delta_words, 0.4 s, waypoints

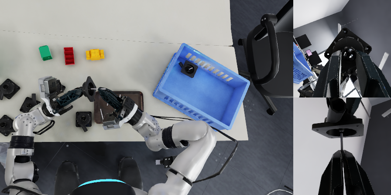R -1 655 155, -79 -28 54, -28 -62 -73, 2. L -60 675 159, 75 -54 37, -36 -81 -47, 17. Camera 860, 18 96 21, 98 -18 0

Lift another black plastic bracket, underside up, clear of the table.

R right 1 down 2 near 2 tipnear 1 ccw 1 close 2 L up 1 tipaway 0 close 17
